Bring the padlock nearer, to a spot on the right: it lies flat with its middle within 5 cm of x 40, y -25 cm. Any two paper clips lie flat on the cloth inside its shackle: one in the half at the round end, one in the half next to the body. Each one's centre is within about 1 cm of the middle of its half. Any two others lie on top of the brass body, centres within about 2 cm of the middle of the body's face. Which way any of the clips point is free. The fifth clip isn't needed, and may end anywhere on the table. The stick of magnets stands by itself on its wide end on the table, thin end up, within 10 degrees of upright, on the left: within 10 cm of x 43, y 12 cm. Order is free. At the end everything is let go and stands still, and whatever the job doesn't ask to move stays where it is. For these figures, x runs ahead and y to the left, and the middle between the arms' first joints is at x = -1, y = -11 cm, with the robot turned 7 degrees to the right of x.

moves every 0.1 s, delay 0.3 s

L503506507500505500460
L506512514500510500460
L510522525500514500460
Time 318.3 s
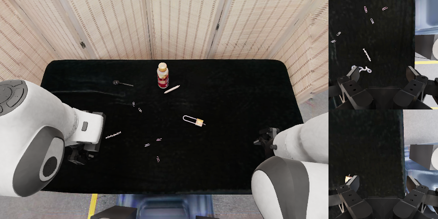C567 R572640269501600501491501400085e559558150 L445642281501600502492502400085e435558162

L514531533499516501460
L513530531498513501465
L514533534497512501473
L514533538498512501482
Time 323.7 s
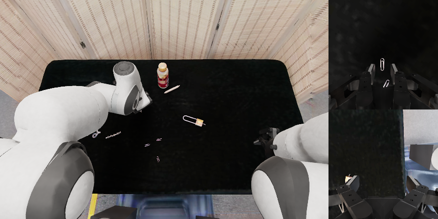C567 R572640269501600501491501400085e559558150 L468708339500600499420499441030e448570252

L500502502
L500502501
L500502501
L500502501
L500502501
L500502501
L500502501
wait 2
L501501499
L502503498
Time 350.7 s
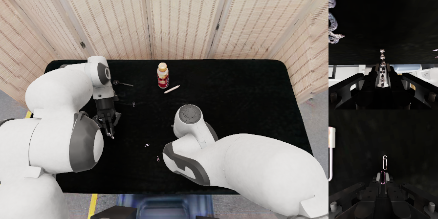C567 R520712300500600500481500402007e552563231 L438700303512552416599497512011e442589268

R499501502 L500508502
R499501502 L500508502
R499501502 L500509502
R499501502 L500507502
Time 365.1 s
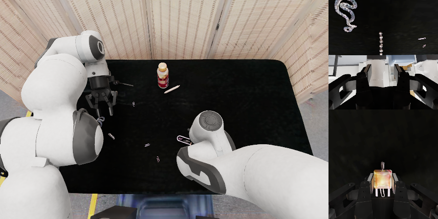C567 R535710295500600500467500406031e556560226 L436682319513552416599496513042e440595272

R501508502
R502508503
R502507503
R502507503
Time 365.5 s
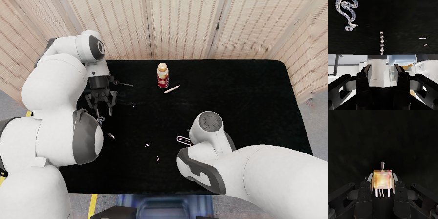C567 R535711294500600501467500406031e556560226 L435681319512552415599496512042e440595272

R502507503
R502507503
R502507503
R502507503
R501505503
R500503504
R500501504
R500500504
R500500504
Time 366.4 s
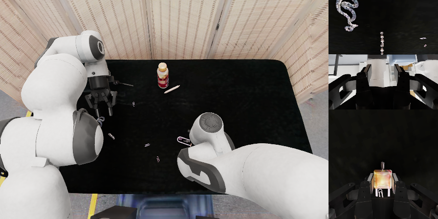C567 R536713294500600500467500406031e556560227 L435681319512552415599496512042e440595272

R500500504
R500500504
R500500504
R500500504
R500500503
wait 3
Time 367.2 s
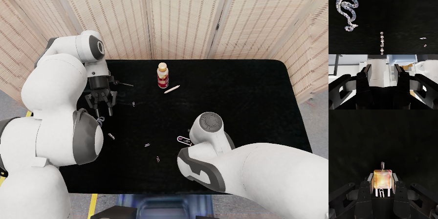C567 R536713295500600500467500406031e556561227 L435681319512552415599496512042e440595272

hold
R500500499499499500517
R500500499499499500517
R500500499499499500517
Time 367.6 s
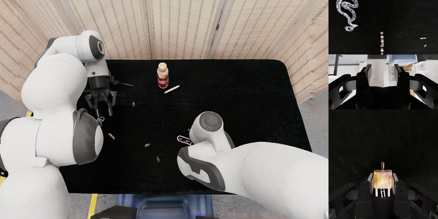C567 R536713295500600501466500406031e556561228 L435681319512552415599496512042e440595272

R500500499499499500511
R500501498
R500501498
R500501498
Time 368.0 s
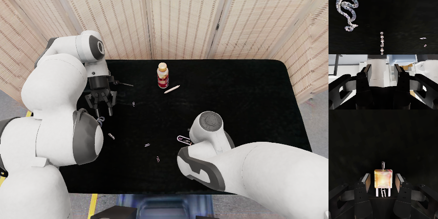C567 R536713296500600501466501406047e556561228 L435681319512552415599496512042e440595272

hold
hold
hold
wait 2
R499491500
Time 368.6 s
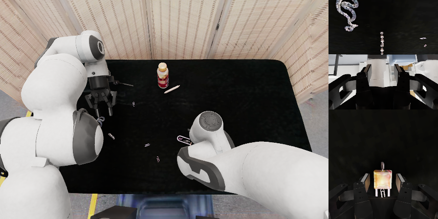C567 R536713295500600500467500406048e556561228 L435681319512552415599496512042e440595272

R499482500500499500500
R489472500500494500482
R478462499501489500482
R465464497501487500485
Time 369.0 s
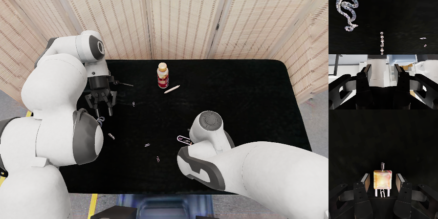C567 R536713295500600499468500405048e556561227 L435681319512552415599496512042e440595272

R456470495501487501494
R453478494501488501500
R451487494500488501500
R450492494500489501500
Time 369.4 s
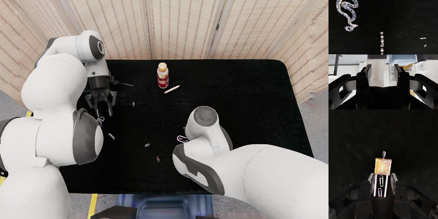C567 R530705296501600500478500402030e556559223 L435681319512552415599496512042e440595272

R450495496500489500500
R464498497500492500500
R464502499499492500500
R462505500499491500500
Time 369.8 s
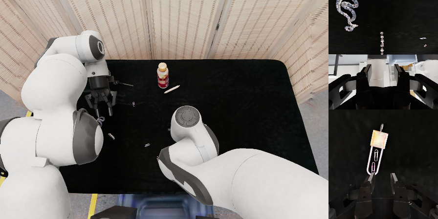C567 R515701295500600500491500400030e553558221 L435681319512552415599496512042e440595272

R456507501500490500500
R465506501500492500500
R462508500500491499500
R461510500500490499500
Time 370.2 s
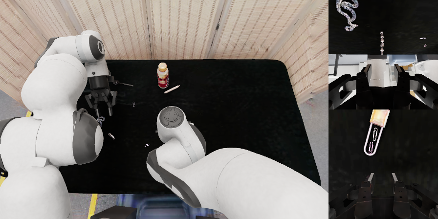C567 R504701294500600500500500400030e550559222 L435681319512552415599496512042e440595272

R460510500500490499500
R459513500500489499500
R464514500500488499500
R469513501500489500500
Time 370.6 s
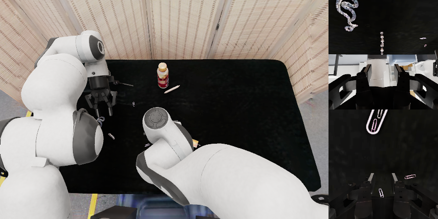C567 R493702294499600500511500401030e546561226 L435681319512552415599496512042e440595272

R476514501500487500500
R483514502500486500500
R488512502500488499500
R492510502500492499500
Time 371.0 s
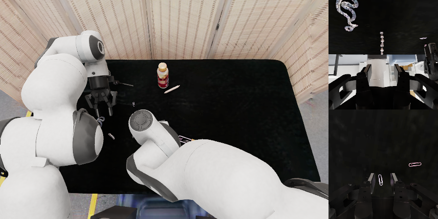C567 R483706293500600500523500403030e543565230 L435681319512552415599496512042e440595272

R494508501501496500500
R495506500
R496505500
R496505500
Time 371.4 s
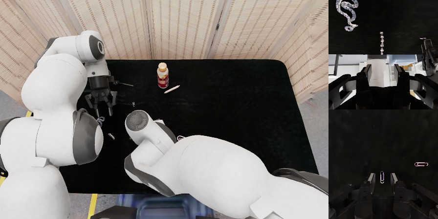C567 R481709293500600499533499405030e541568233 L435681319512552415599496512042e440595272

R496505500
R496506501
R495506501
R495506502
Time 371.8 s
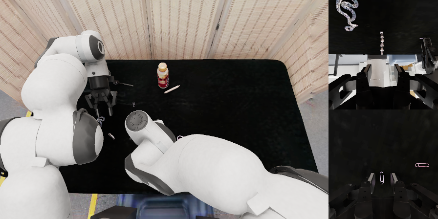C567 R481710293500600499533499406030e541568234 L435681319512552415599496512042e440595272

R495506502
R495506502
R495506502
R496505503
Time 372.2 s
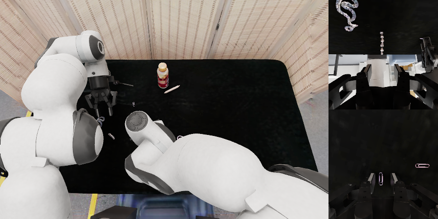C567 R481711293501600498534498406030e541569235 L435681319512552415599496512042e440595272

R496504503
R496503503
R495503503
R495502502
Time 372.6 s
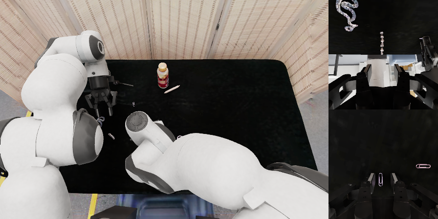C567 R481712293501600498534498406030e540569235 L435681319512552415599496512042e440595272

R496502501
R497501501
R497501501
R497501501
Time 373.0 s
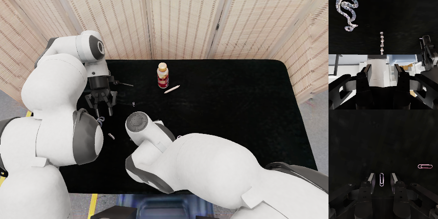C567 R480713293500600499535499406030e540570235 L435681319512552415599496512042e440595272

R497501501
R497501501
R497501501
hold
hold
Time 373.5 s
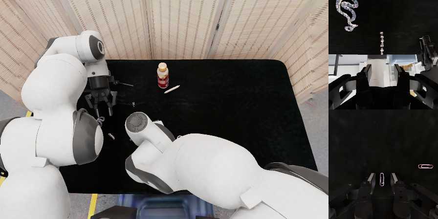C567 R480713293500600499535499406030e540570235 L435681319512552415599496512042e440595272

hold
R499501499500501500470
R499501499500501500470
R498501501500501500473
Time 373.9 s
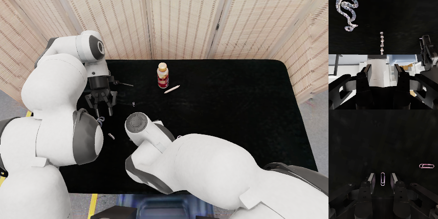C567 R480713293500600500535500406030e540570235 L435681319512552415599496512042e440595272

R500502500500501500483
R501502501500502500493
R501502500500501500493
R501502500500501500493
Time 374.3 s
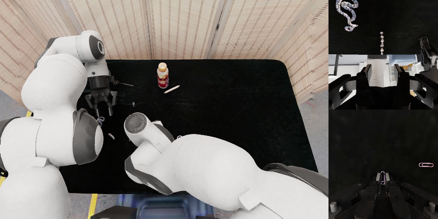C567 R479713293500600500535500406007e539570235 L435681319512552415599496512042e440595272

R501502500
R501502500
R501502500
R501502499
R502493499500497500493
R504485499500494500493
R517476499500487500493
R530468499500482500493
R545467498499480499493
R555469493499481499493
R557474489498483499493
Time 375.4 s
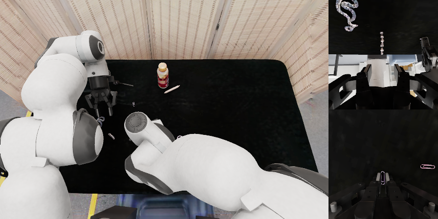C567 R480711295499600501541501409007e541569234 L435681319512552415599496512042e440595272

R557479485498484499493
R555483484497484499493
R554485484498484500493
R553487485498484500493
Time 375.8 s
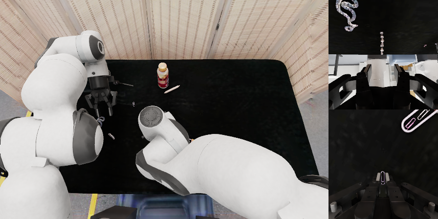C567 R493705298500600502556502417007e548564231 L435681319512552415599496512042e440595272

R553489486498484501493
R552490487499484501493
R552493488499483501493
R551495488500482501493
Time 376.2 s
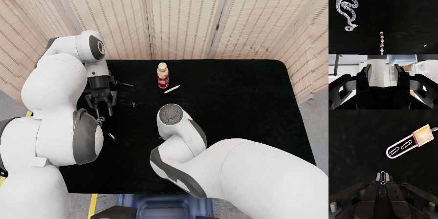C567 R508703298501600501568500426007e553560226 L435681319512552415599496512042e440595272

R545497488500484501493
R539499488500484501493
R533500489500485501493
R527500490500485501493
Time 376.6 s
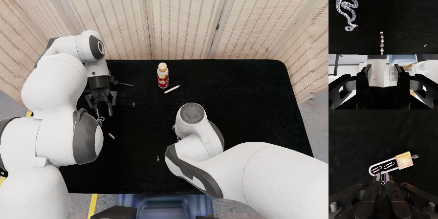C567 R524703298501600500579499438007e557558223 L435681319512552415599496512042e440595272

R520499490500489501493
R516501491500487501493
R513502491500486501493
R511503491499485501493
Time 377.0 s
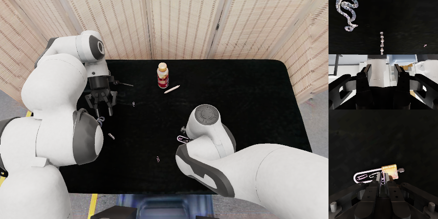C567 R533704297501600500587500451007e560558223 L435681319512552415599496512042e440595272

R509504492499489501493
R507505493500493501493
R504506494500496501493
R504506494500497500493
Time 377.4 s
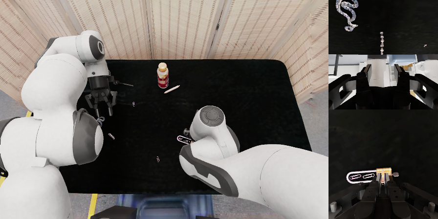C567 R536705297500600500592500460007e561558223 L435681319512552415599496512042e440595272

R504506494
R504505494
R503505494
R502504495
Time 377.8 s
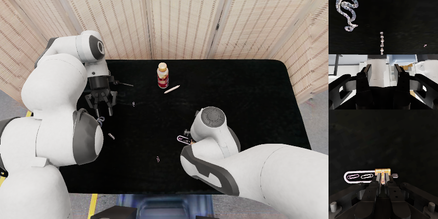C567 R536707297500600500593500463007e562559224 L435681319512552415599496512042e440595272

R502503495
R502502495
R502501495
R501500495
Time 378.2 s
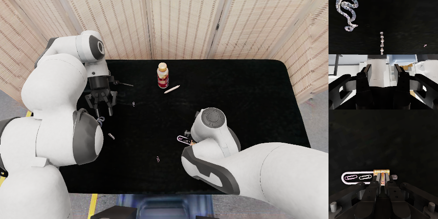C567 R537708296500600500593500464007e562559225 L435681319512552415599496512042e440595272

R501500495
R501500496
R501499497
R501499497
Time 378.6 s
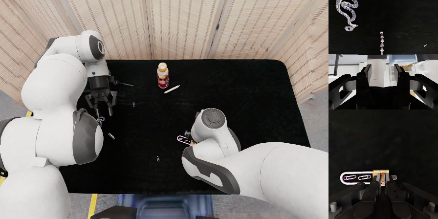C567 R537708296500600500593500464007e562559225 L435681319512552415599496512042e440595272

R501499497
R501499497
R501499497
R501499497
R501499498
R501498498
R501498499
R501498499
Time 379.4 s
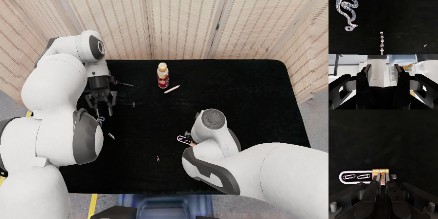C567 R537709295500600500594500465007e562559225 L435681319512552415599496512042e440595272

R501498500
R501498500
R501498500
R500498500
R500498500
R500498500
R501498500
R501498500
R501498500
R501498500
R501497500
R501497500
R501498500
R500498499
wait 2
R501498499500500500523
R501498499500500500523
R501499499500500500522
R501499499500500500513
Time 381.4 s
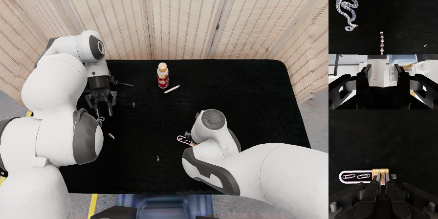C567 R537709295500600500594500465007e562559225 L435681319512552415599496512042e440595272

hold
hold
hold
hold
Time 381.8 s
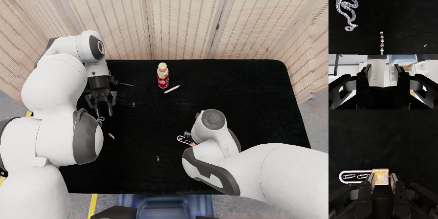C567 R537709295500600500594500465030e562559225 L435681319512552415599496512042e440595272

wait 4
R499491499499497500500
R497482499499494500500
R485475494499489500500
R474471487499486500500
R475477485498488500500
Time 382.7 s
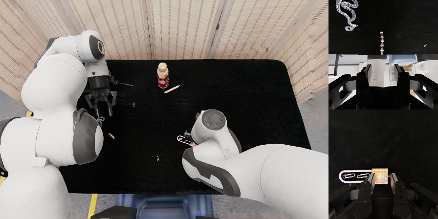C567 R537707296500600501594500467030e562558223 L435681319512552415599496512042e440595272

R469484481498488500500
R465491479497488500500
R459495477497487500500
R467497482497491500500
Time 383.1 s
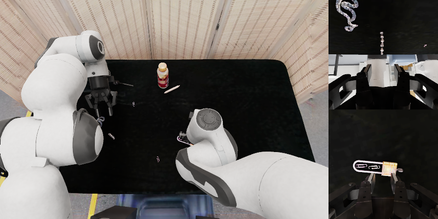C567 R531701294500600502597501478030e560556218 L435681319512552415599496512042e440595272

R465500482497491500500
R464502482497491500500
R459504480497489500500
R466504484498491500500
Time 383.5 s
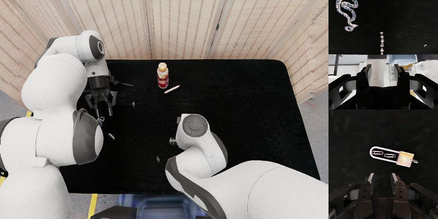C567 R521700289500600502599500489030e557555215 L435681319512552415599496512042e440595272

R464508484498490499500
R462512484498489499500
R460514484498489499500
R458517486498488500500
